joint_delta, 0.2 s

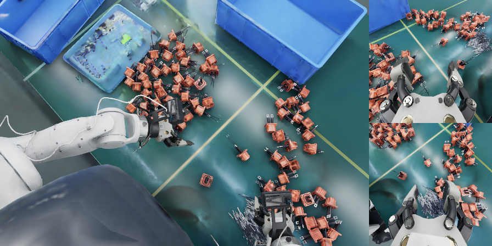R joints -91 -60 91 -122 -50 -32 62, 392 -170 176, 52 57 -63, 76 -65 3, 63. L joints 101 -55 -75 -120 62 -9 -25, 386 140 152, 71 -54 -45, -59 -81 4, 86. Camera 198 -28 1040, 21 21 -96, 70 -71 0

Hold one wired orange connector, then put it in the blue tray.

R525528472521539440508477 L494504536541522445557486
